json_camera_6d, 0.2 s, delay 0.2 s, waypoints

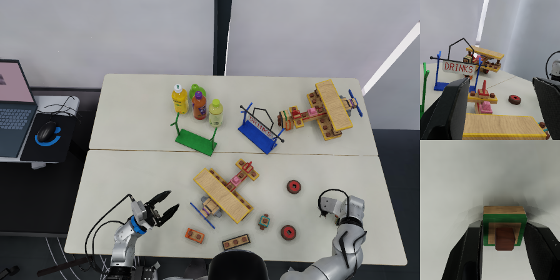R 473 292 1000, 16 51 85, 48 -79 38, 31. L -113 178 827, 79 -61 6, 54 63 -56, 49. Camera 1048, -2 -44 -90
{"right": {"position": [0.473, 0.292, 1.000], "rotation": [-0.860, -0.348, 0.373, 0.483, -0.789, 0.379], "gripper": 0.031}, "left": {"position": [-0.113, 0.178, 0.827], "rotation": [-0.301, -0.474, -0.827, 0.538, 0.632, -0.558], "gripper": 0.049}}

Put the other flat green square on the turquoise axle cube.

{"right": {"position": [0.471, 0.291, 0.994], "rotation": [-0.860, -0.340, 0.381, 0.483, -0.785, 0.388], "gripper": 0.017}, "left": {"position": [-0.113, 0.178, 0.827], "rotation": [-0.301, -0.473, -0.828, 0.542, 0.630, -0.557], "gripper": 0.049}}
